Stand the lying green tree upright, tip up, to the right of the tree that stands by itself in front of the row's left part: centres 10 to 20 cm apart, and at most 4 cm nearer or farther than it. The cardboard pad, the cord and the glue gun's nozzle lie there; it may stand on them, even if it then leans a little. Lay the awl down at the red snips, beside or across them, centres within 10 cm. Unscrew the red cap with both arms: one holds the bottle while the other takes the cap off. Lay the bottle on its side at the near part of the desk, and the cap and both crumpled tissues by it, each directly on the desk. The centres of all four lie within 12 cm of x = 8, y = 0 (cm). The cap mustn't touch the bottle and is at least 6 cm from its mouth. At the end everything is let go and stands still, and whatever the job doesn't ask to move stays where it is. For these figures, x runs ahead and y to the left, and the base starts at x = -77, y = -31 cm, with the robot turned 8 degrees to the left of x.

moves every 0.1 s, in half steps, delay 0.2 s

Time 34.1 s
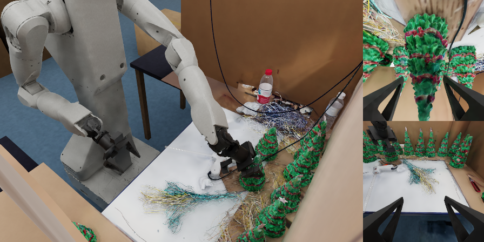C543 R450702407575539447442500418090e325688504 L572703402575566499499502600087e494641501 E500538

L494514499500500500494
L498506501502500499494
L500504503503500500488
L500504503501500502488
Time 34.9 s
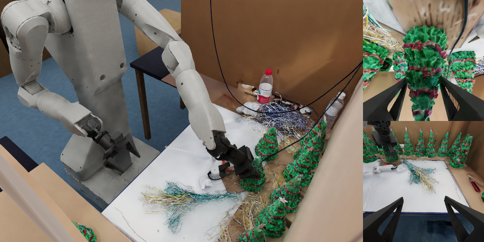C543 R450702407575539447442500418090e325688504 L571706402575566500499501600068e491642499 E500538

L497502500500500500494
L500502500500500500494
L500502500500500500504
hold
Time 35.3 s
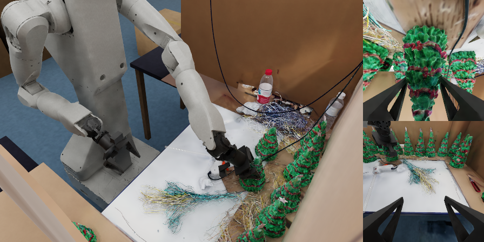C543 R450702407575539447442500418090e325688504 L571706402575566500499501600068e491642499 E500538

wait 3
L498494501
L498488501
L501476504
L505462506
L513460511
L519462509
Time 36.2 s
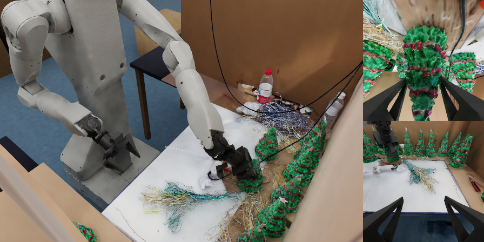C543 R450702407575539447442500418090e325688504 L568705401574567498501502600068e493642501 E500538

L516470506
L511478502
L508482501
L508484501
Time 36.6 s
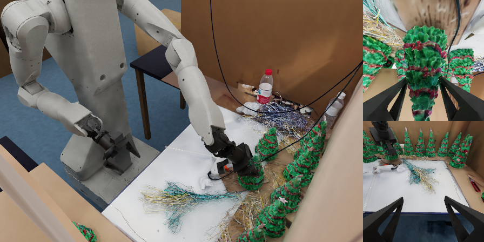C543 R450702407575539447442500418090e325688504 L569702402574567499500502600068e495641503 E500538

L510484503
L511484502
L510486500
L507488500
